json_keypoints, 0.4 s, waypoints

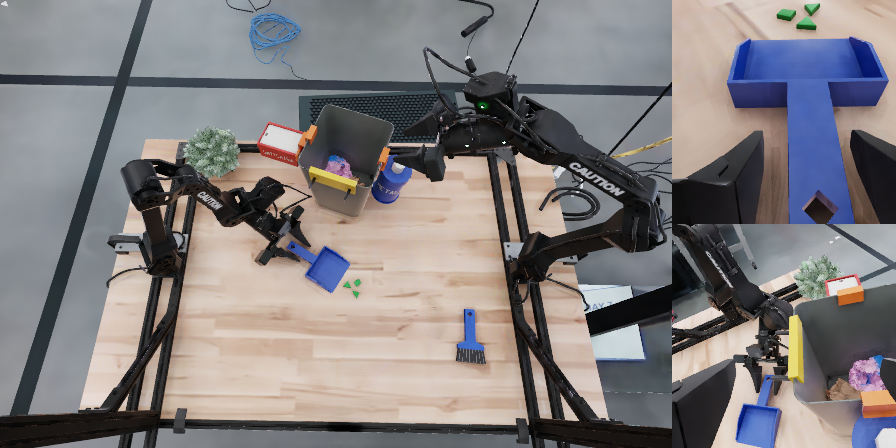R 144 -107 367, 15 86 -48, 91 -31 -26, 79. L 44 117 19, -43 -75 -51, -86 50 0, 43. Camera -312 22 1031, 40 0 -92, 2 -100 0
{"right": {"points": [125.6, -210.0, 425.0, 98.7, -91.3, 379.9, 189.4, -122.0, 354.1]}, "left": {"points": [96.4, 206.4, 79.4, 17.0, 132.9, 18.6, 71.8, 101.0, 18.7]}}

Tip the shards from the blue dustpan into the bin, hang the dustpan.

{"right": {"points": [125.6, -210.0, 425.2, 98.6, -91.2, 380.1, 189.6, -122.0, 354.1]}, "left": {"points": [94.5, 203.5, 81.3, 14.3, 131.4, 19.8, 69.0, 98.8, 19.5]}}
